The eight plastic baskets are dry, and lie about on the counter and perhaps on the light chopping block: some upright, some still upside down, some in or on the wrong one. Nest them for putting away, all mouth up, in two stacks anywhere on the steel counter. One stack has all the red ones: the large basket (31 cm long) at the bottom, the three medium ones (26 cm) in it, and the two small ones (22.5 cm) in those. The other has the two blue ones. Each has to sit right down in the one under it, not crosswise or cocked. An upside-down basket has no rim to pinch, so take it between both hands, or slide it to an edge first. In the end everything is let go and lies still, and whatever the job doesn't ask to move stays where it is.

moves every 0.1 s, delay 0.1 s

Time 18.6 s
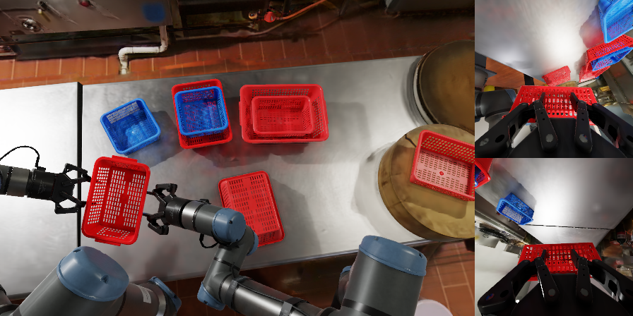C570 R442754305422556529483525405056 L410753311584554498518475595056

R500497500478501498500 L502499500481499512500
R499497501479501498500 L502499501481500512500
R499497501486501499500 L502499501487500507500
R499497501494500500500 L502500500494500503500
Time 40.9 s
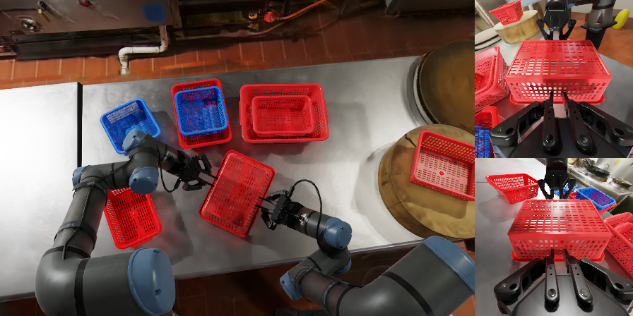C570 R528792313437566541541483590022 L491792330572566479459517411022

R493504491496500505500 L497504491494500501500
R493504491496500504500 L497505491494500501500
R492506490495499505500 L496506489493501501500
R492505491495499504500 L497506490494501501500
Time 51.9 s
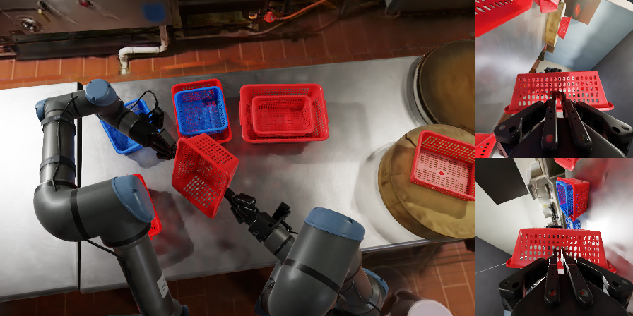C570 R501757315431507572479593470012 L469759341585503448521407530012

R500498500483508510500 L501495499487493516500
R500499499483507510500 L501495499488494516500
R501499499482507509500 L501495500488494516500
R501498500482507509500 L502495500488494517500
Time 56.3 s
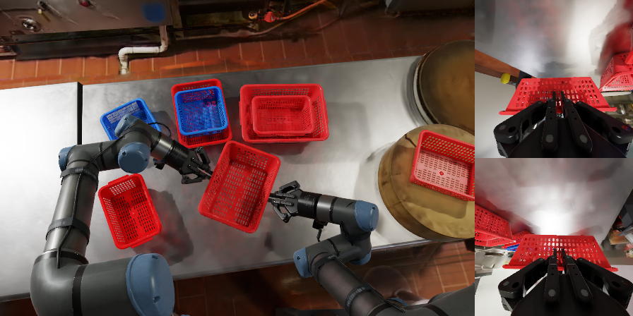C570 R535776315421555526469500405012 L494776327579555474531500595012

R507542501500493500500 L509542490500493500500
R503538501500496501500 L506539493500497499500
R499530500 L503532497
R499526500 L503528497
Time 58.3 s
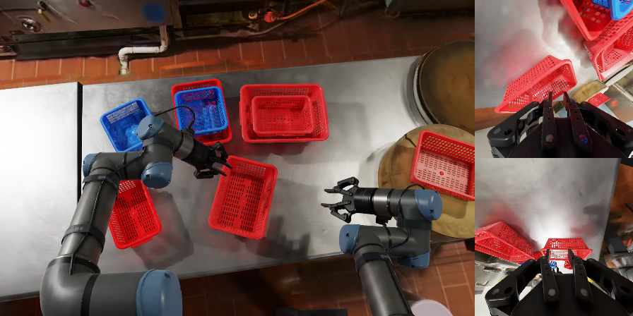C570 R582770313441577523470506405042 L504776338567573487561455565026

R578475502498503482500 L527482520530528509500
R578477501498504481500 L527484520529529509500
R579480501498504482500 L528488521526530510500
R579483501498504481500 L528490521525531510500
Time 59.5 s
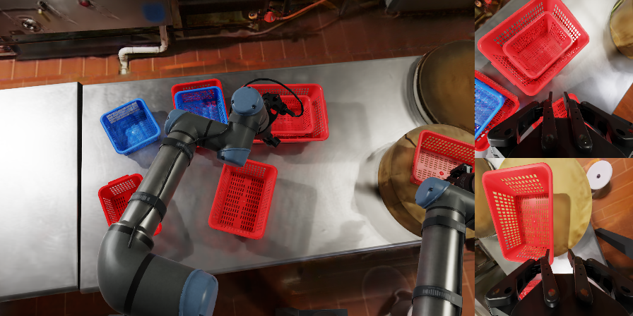C570 R666754317501598521468520408042 L535769362525596508569488429026

R531511503500501496500 L531517522511536516500
R519515503 L531518522510535517500
R507512502 L530518522508532516500
R502506500 L528518520507529515500
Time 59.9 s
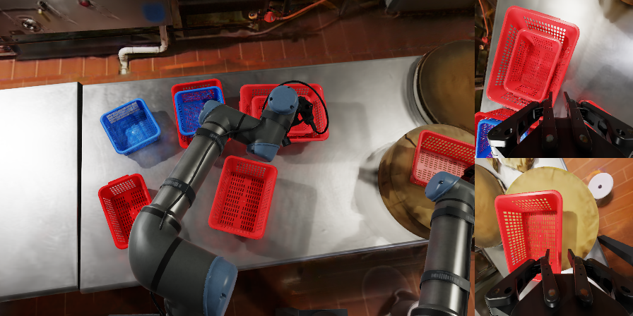C570 R677758318506598521468522408042 L547776371508599515526513404026

L524519518504521511500
L521520516503515509500
L511521510501507504500
L505521506500503502500
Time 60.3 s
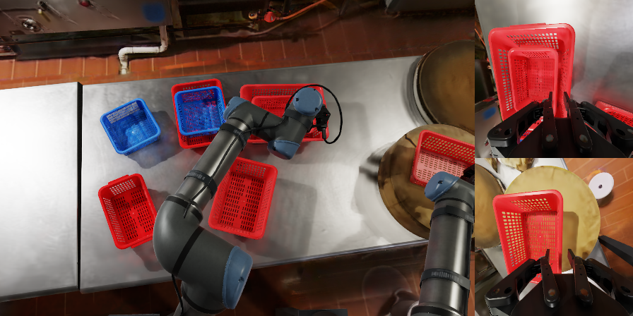C570 R677758318506598521468522408042 L555783377500598519503519402026

L500514502
L499507502
L499500501
hold
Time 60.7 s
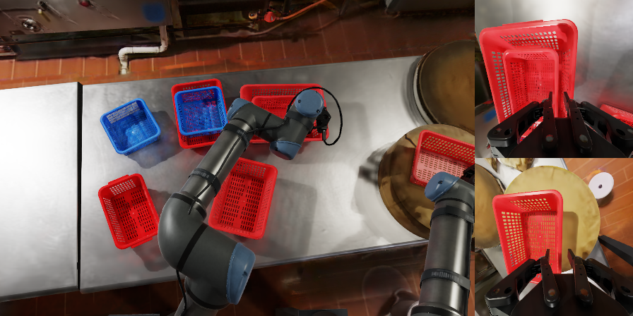C570 R677759318506598521468521408042 L555786378500598518503518402026

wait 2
R501506501 L498505502
R503512501 L497510505
R503516502500501499500 L496516507501500500500
R503517503 L497520506
R502514503499501499460 L498519505
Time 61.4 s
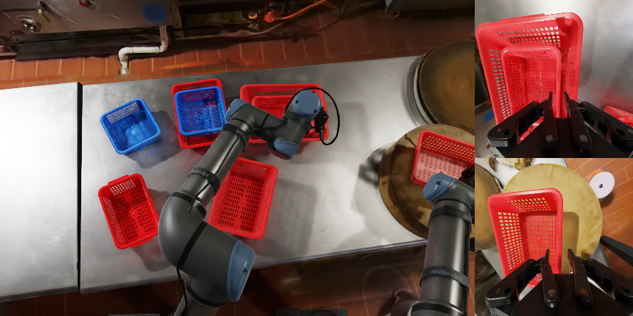C570 R678763318507598521467522408042 L554791380500598519503519402026

R501512503499500500460 L499517504500499500500
R500507502500500500460 L500513503501499500474
R500504501500500500476 L500511502501499500474
R500501501500500500489 L500507500500500500475
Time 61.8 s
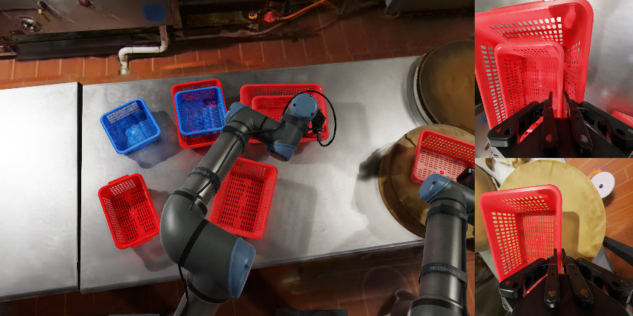C570 R678766319507598520467522408011 L553796381500598520504520402011

R500501500500500500489 L500504499499500500489
R500491501500500500489 L500503499499500500490
R500480501 L500503499500500501490
R496472503 L500492499
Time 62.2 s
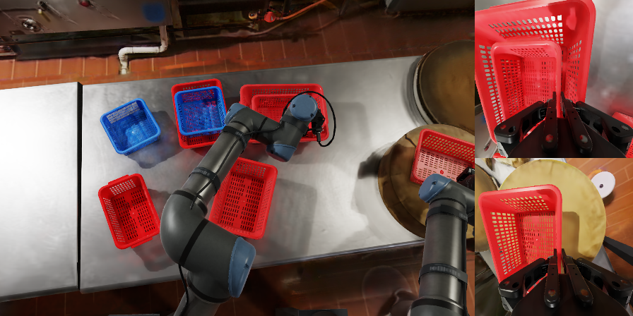C570 R678763319507598520467521408011 L553796381500598520504520402011

R492472505 L500482499
R477480513500498500490 L500464499
R467486518 L501450501
R450494527499496500490 L500436500500499499490
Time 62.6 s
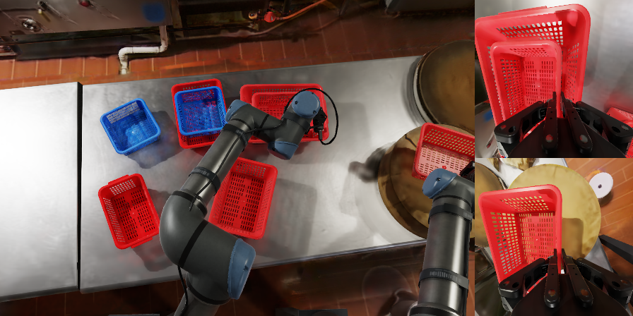C570 R671756322507598520469521407011 L553787381499598519504520402011

R442499530499496500490 L500429500500498499490
R433501534499494500490 L495429497500491499490
R432501534499494500490 L490435495501486500490
R431500536499493500490 L479452489501483500490
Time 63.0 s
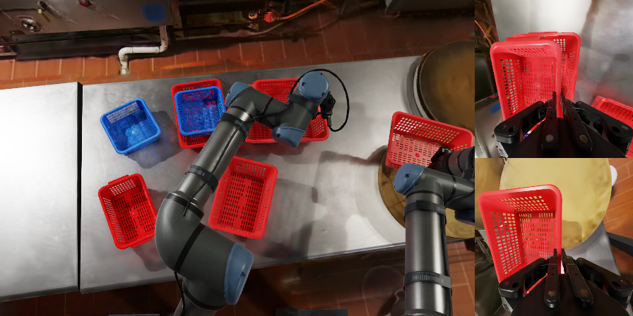C570 R649755333505598519475520405011 L552763380497598519513519403011

R430501536499493500490 L473464486501484500490
R430501537499493500490 L460485478500482500490
R430501537499493500490 L454495475500479500490
R431501537499493500490 L442504468500474500490
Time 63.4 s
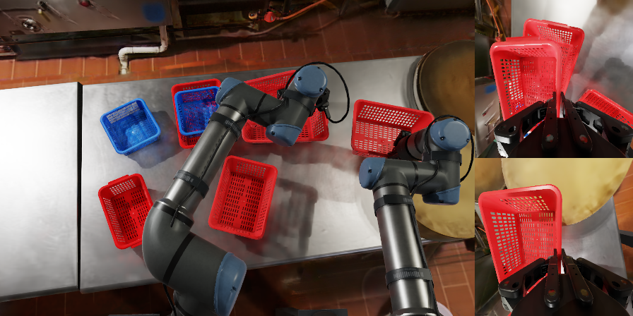C570 R623756346503598518483518403011 L539756373493598518535519408011

R430501536499493500490 L437505466500471500490
R430501536499493500490 L432506463500467500490
R430501536498493500490 L432506464501466500490
R430501537499493500490 L432506463501465500490
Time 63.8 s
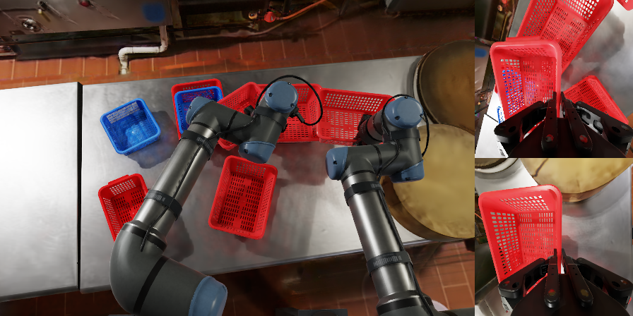C570 R598756358501599517492517402011 L516759360486598514568519429011

R429501537499494500490 L432507462501465500490
R431501535499494500490 L432507462500465499490
R433501534499495500490 L432507462500465500490
R441502531499495500490 L431507463500466500490
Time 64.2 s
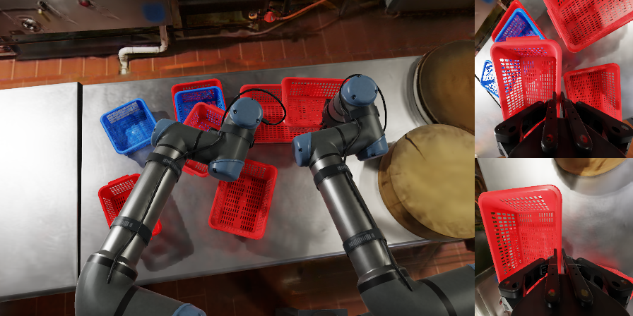C570 R572756370500599515500515401011 L491762345482598507592519465011

R448503528499496500490 L433507463501466500490
R460507522 L432507462501467500490
R466510517 L433507462501468500490
R481516509 L434507463500471500490
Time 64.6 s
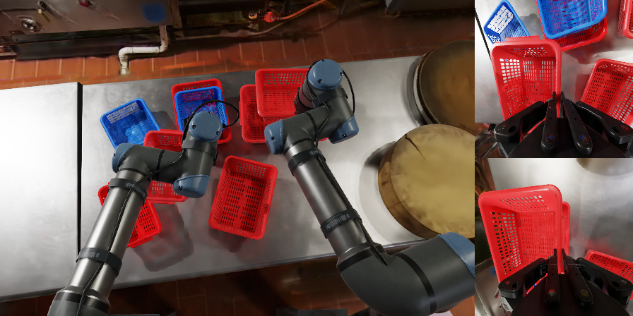C570 R556759378500599514503514401011 L467765331480598499598520505011

R491518505 L436508465500473500490
R499514502 L444507469500477500490
R500507501 L450507472500481500490
L462509479500487499490
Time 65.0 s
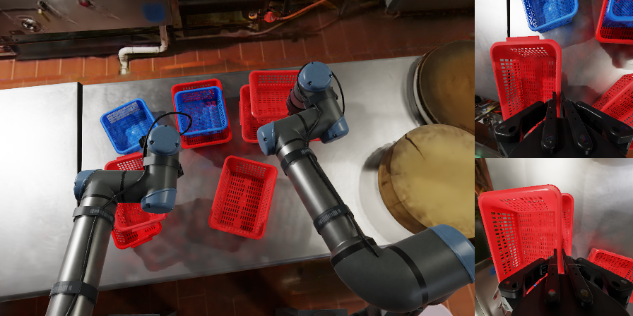C570 R554763379499599514503514401011 L446768319481598493592520534011

L470512483501492499490
L485516491501496500490
L493518496
L499513500
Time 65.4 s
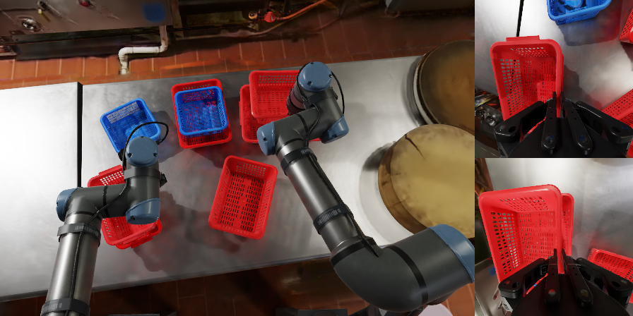C570 R554763379500599514503514401011 L438773315482598492589519542011

L500506500
hold
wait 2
R499506500 L500506500
R499512500 L499513499
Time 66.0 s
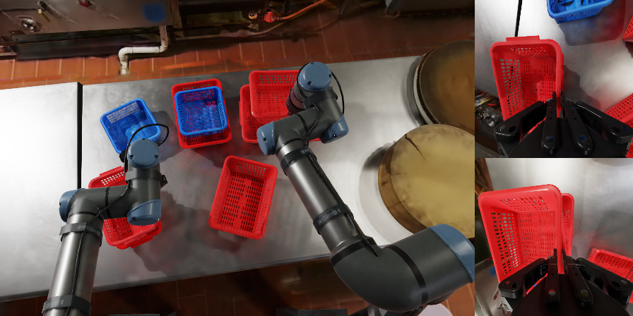C570 R554763379500599514503514401011 L438775315482598492589519542011

R500521500 L499522499
R500524500 L499526499
R500530499501499500490 L500528500
R500532499 L500527499
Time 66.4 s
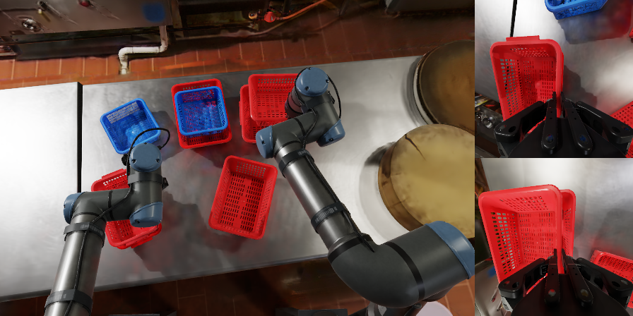C570 R554772380499599515503515401011 L438784315482598492589519542011

R500533499 L500523500
R500532500 L500520499
R500529499 L500515500
R500527499 L500513499
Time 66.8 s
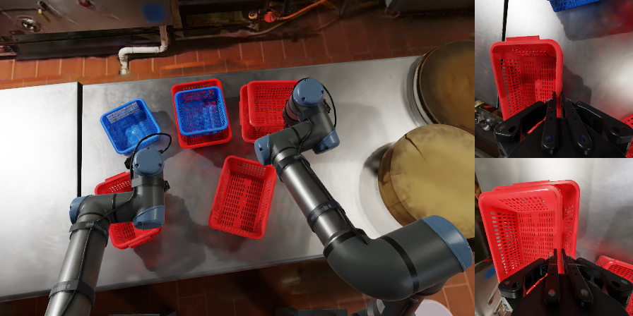C570 R554783379499599515504515401011 L438791315482598492589519542011

R500521499 L500507500501500500517
R500519500 L500504499501500500517
R500514500 L500501500501500500517
R500512500 L500500500500500500508
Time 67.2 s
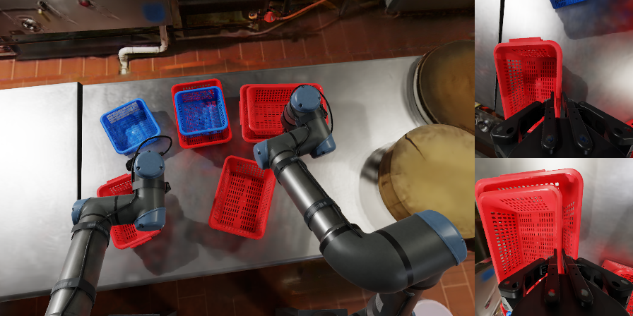C570 R554789379499599515504515401011 L438793315482598493589519542023

R500507499500500501516 L501491501
R500504499500500501516 L502482501
R500501499500500501516 L509476511500506499500
R501500499500500500507 L515477518500512498500
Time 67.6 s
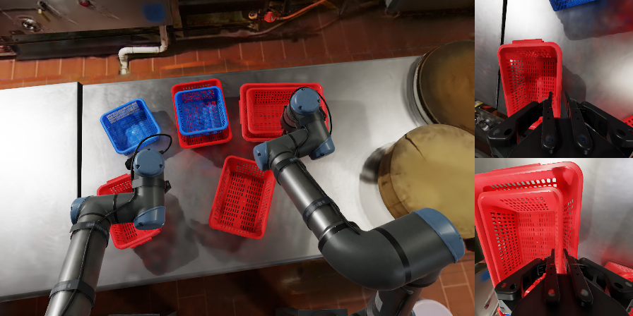C570 R554792379499599515504516401027 L439788316482598493589519541027

R501489498 L523478529499523497515
R501478498 L526479533498528496515
R499470492500497500500 L530479540498536496515
R497472487500494500500 L531480541499538496500
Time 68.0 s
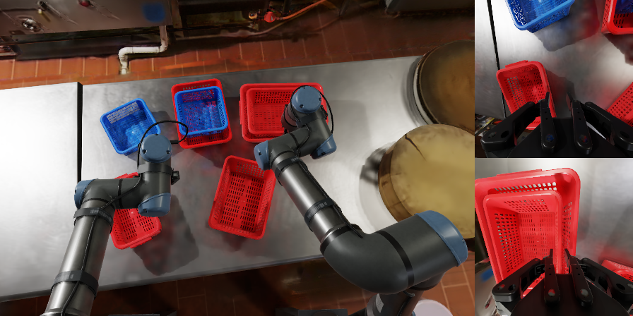C570 R554786379499599515504515401027 L447780327485599497598515509042

R492480469500484500515 L531482541500541496500
R489487457499477500515 L530485539500540496500
R486494442499467501514 L530489539500541497500
R485497438499462501500 L531491540500540498500
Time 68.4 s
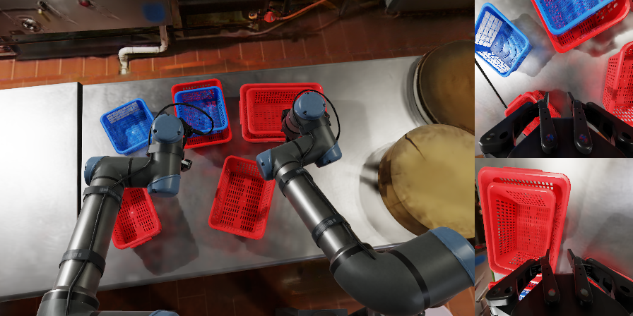C570 R551781365495599513529514405042 L458774342490599503591511459042

R484499434500457502500 L532495542501541499500
R484498435501457502500 L533497542501540499500
R484498435502457503500 L533502542502540500500
R484499435503458503500 L533504542502538500500
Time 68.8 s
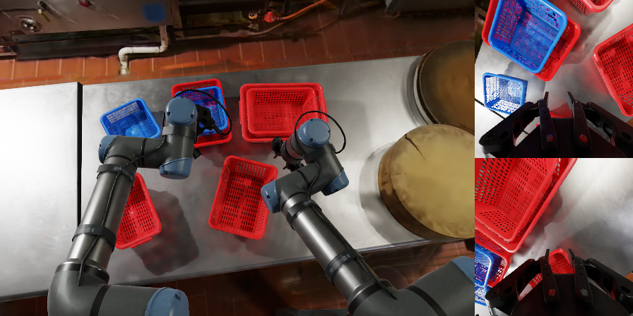C570 R546781341487599509574516434042 L469773357494599509559510420042

R485500439503463503500 L531507541502534501500
R486500442503467503500 L529507539502530501500
R488503453503478502500 L524511532502521501500
R489507461502484501500 L519513527502514500500
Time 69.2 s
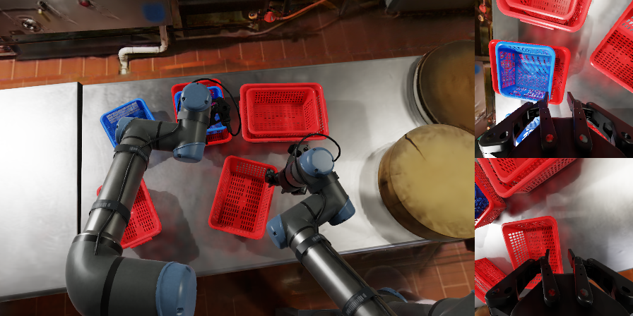C570 R542781319480598505594520471042 L479776372497599513524513404042

R491514479501494501500 L511517516501506500500
R493518491500497500500 L505519509
R496513500 L501514502
R498506500 L500507501
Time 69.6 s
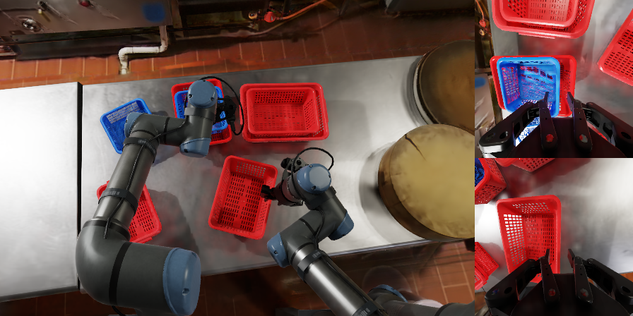C570 R539786314480598504595521477042 L482781376498599514519514403042

hold
hold
R498506500 L500508501
R497512500 L500514502
R496518500 L500519502
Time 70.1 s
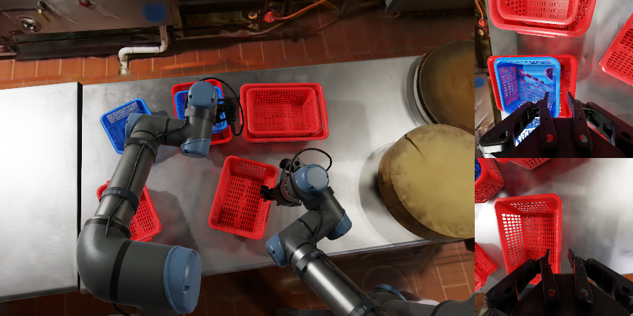C570 R539788314480598505595521477042 L482783376498599514519514403042

R496517500 L499518502
R497515500500500500460 L499516501500500500460
R498511500500500500460 L499513502500500500460
R499507500500500500460 L500507501500500500460
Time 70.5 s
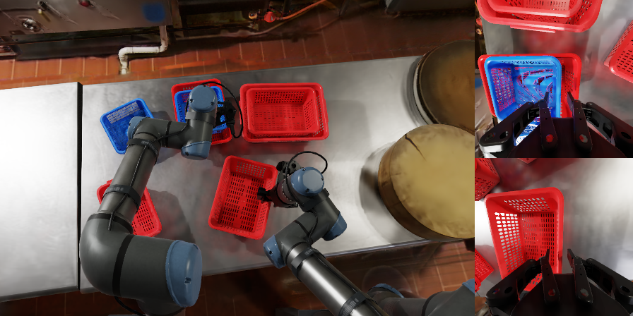C570 R537794314480598505595521477024 L482789377498599514519514403027

R499503500500500500476 L500504500499500500473
R500501499500500500489 L500500500500500500488
R500501499500500500490 L500500500500500500490
R500491499500500500489 L500490500500500500490
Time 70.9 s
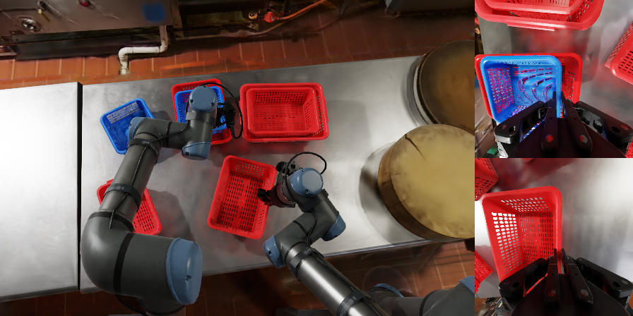C570 R537794314479598505595521477011 L482790377498599514519514403010

R500480499 L500480500500500500490
R500463500 L500463500
R499454501 L500453501
R499440501 L493449500500498500490
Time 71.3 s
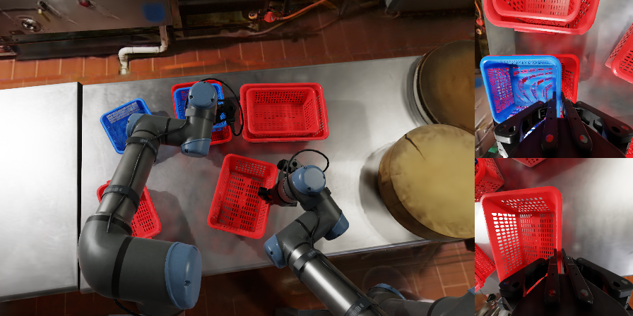C570 R537784314480598505595521476011 L482780377498599513519514403010

R500433501500502500490 L487451499499496501490
R501431506500511500490 L471463497498493501490
R502437511500519500490 L461473495498493502490
R505452522500523500490 L443486493497490502490
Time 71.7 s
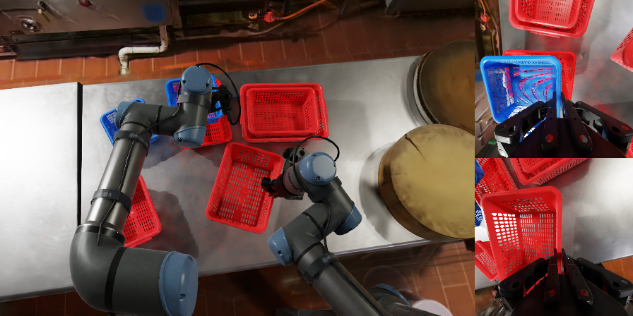C570 R537761316480598507592521466011 L473766376496599511525512404010

R507464529501522500490 L435492490496489503490
R511483542500525500490 L426495490496487502490
R513493549500528500490 L426495489496487502490
R517502561500534500490 L430496490496488502490
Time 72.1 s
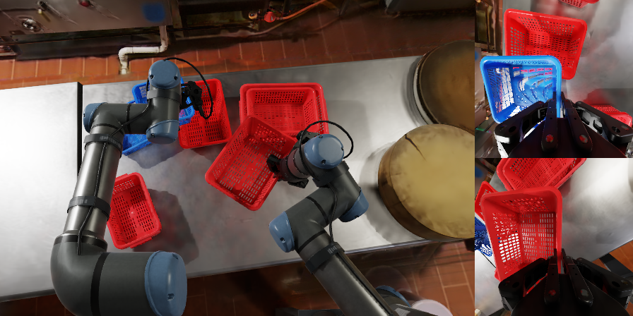C570 R541752329484598512577521439011 L449764372492600505539508408010

R518503568501537500490 L436497491496489502490
R519504573501540500490 L447502493497492501490
R519504573500540500490 L455506494498494501490
R518504568500536500490 L473515496499497500490
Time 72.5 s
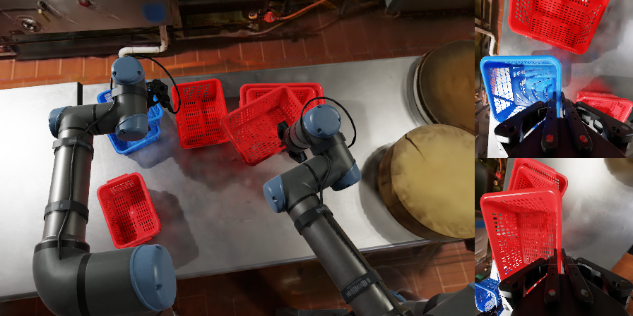C570 R547753355492598519540521411011 L428765369490599499549504413010

R517505564500531500490 L484521498
R514508552500523500490 L496525499
R512512544500519500490 L498524499
R507519526500510500490 L500514500
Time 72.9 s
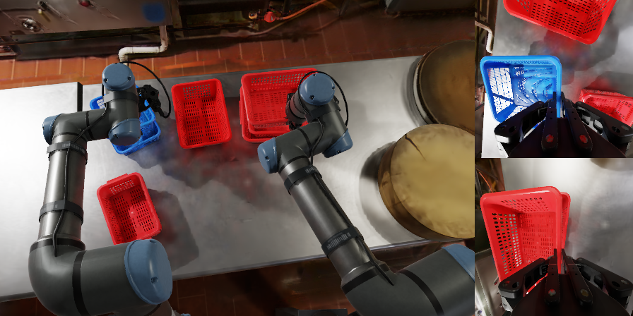C570 R552756375498598521508521403011 L424772368490599499550504413010

R504524515500505500490 L500506500
R501525505
R501524502
R501515500
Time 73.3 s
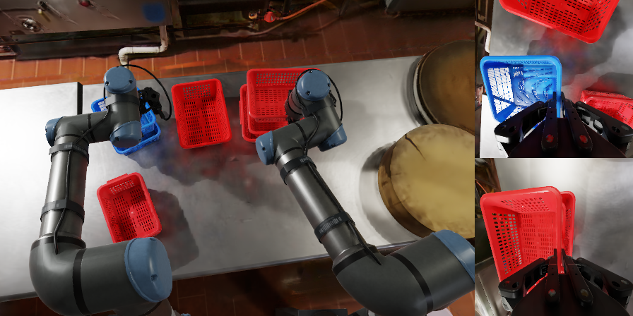C570 R553763379499598521504521402011 L424774368490599499550504413010

R501507500
hold
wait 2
R502507500 L500505500
R503514499 L500510500501499501490
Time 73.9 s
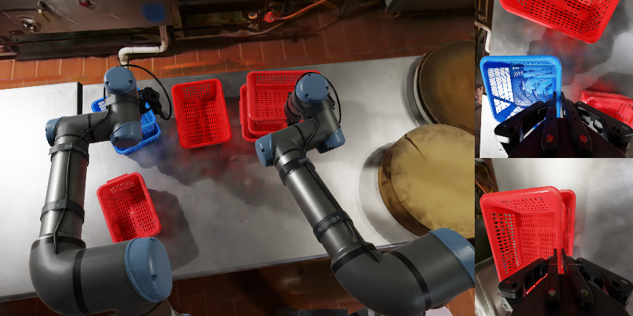C570 R553766379499598521504521402011 L424774368490599499550504413010

R503525499 L500514500
R502530499 L500514500
R501533500 L501512503
R500531500501500500490 L502510506
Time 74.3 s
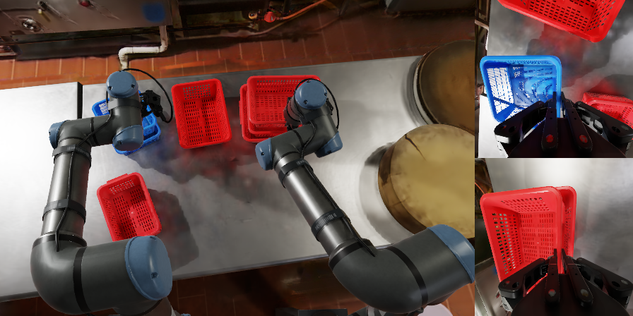C570 R554776379499598521504521402011 L424779368489599500551505414010

R500527500 L503508508
R500524499 L503507509
R500518500 L501511505502500500490
R500515500 L500515500503500500490
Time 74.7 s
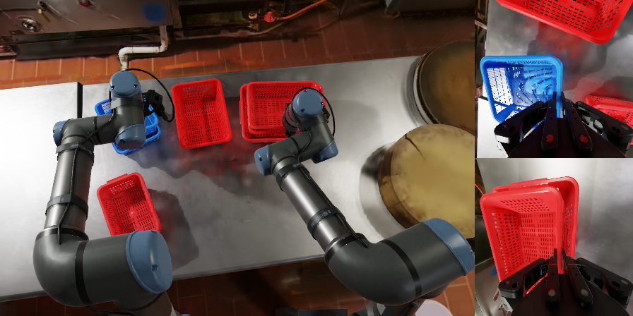C570 R554785379499598522504522403011 L425782371489599500551506414010

R500508500500500500516 L499521495506500499490
R500504499500500500516 L499521495508500498490
R500501500500500500516 L499521495508500498490
R500500500500500500507 L499518496506500498490
